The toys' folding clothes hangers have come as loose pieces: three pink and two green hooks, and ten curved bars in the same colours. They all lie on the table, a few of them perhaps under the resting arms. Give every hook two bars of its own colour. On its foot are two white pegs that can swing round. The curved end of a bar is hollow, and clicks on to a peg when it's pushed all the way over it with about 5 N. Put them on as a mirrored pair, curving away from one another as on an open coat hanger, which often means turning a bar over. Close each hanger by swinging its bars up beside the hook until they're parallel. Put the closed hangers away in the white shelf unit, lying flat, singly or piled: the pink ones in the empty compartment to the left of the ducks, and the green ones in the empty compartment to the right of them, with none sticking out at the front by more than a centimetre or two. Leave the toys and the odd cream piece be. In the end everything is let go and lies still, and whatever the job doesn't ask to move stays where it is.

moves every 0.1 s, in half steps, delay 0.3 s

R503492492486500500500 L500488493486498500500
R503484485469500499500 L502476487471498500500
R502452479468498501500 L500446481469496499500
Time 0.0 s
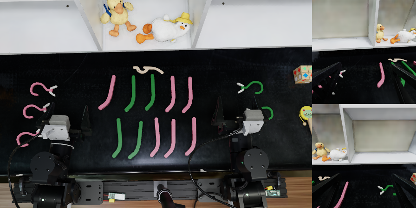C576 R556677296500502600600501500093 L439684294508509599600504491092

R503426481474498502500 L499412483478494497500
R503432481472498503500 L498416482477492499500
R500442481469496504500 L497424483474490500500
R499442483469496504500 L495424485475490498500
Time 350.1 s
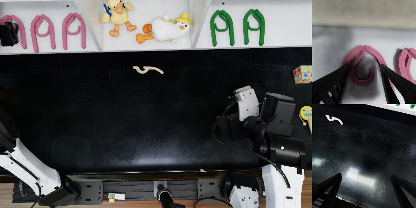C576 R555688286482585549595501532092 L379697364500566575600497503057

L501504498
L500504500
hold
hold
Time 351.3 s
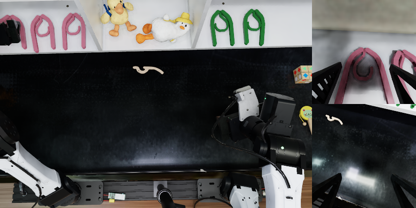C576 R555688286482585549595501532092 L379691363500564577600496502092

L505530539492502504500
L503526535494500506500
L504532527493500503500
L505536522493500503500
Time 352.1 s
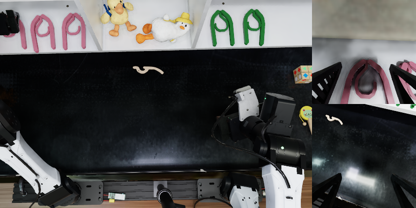C576 R555688286482585549595501532092 L377692371499565576600498503092

L509546515494502501500
L510544514493502500500
L511542512493502500500
L512542510493502500500
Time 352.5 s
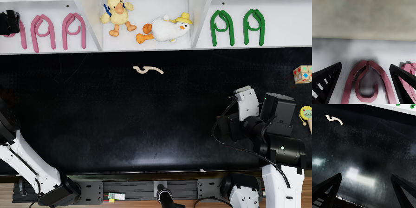C576 R555688286482585549595501532092 L377693371499565576600499503092

L512542510493502500500
L512542510493502500500
L509536508493502500500
L503518507
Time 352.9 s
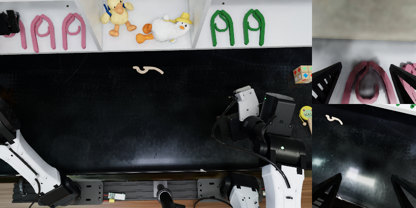C576 R555688286482585549595501532092 L377694372499565576600499503092

L497500505
L495492504
L498492503
L499494502
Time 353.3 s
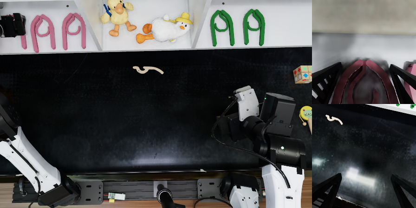C576 R555688286482585549595501532092 L378700373500567574600498502092

hold
hold
hold
hold
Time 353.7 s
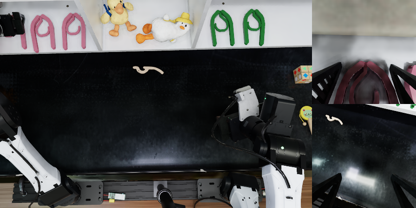C576 R555688286482585549595501532092 L378699373499567574600499502092

hold
L500500500500500500480
L500500500500500500480
L500500500500500500490
hold
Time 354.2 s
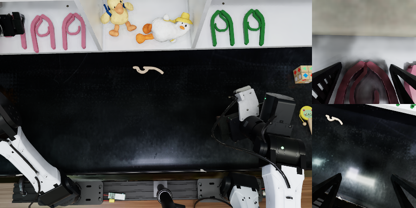C576 R555688286482585549595501532092 L378699373499567574600499502087

hold
hold
hold
hold
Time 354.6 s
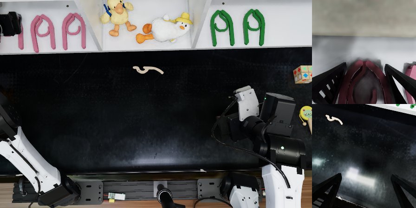C576 R555688286482585549595501532092 L378698373499567574600499502073

hold
hold
L501502498500500500494
L500502500500500500494
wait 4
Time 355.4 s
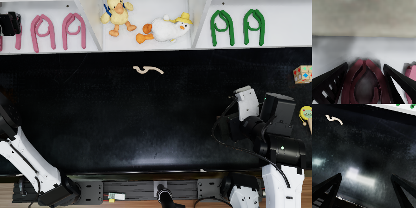C576 R555688286482585549595501532092 L378698373499567575600499502068

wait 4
L501490498500498500525
L501476498503498499525
L502464494512500500512
L502452489520500499500
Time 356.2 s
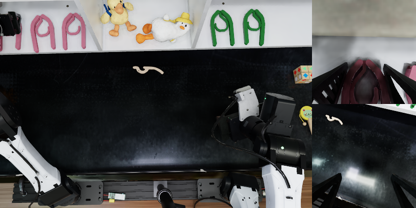C576 R555688286482585549595501532092 L378698373499567574600499502074

L505450474516500498500
L510438463512502496500
L507432445508502498500
L504436428506500499500
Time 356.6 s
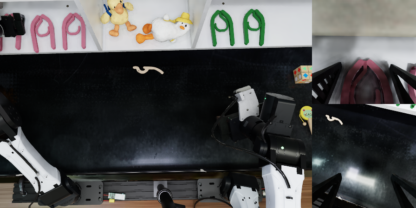C576 R555688286482585549595501532092 L378700373498565576600501502092

L500444416503500499500
L502452413503500499500
L508464412500502500500
L511470414500504500500
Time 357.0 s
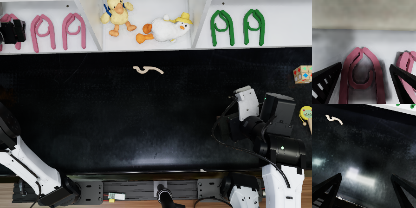C576 R555688286482585549595501532092 L380697365499566576600499502092

L517474416500504500500
L519474417500504500500
L525468418499502502500
L527460422499502502500
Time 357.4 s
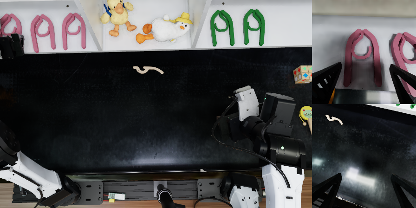C576 R555688286482585549595501532092 L381697351499569573600499503092

L531438427499502502500
L531422434499502502500
L522416448501500503500
L517418459502500504500
